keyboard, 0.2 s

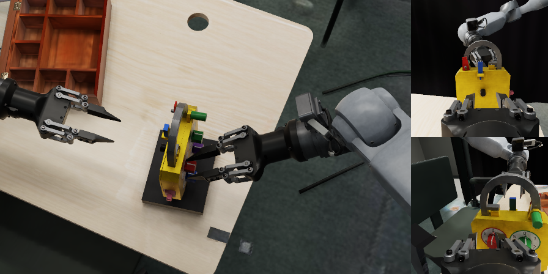R -21 859 304, -92 38 -12, -8 12 99, 33. L -163 849 371, 95 20 -23, -23 -2 -97, 40. Camera 1015, 0 92 39, 100 0 0

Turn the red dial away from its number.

R> d3 r1 w3 L> z2
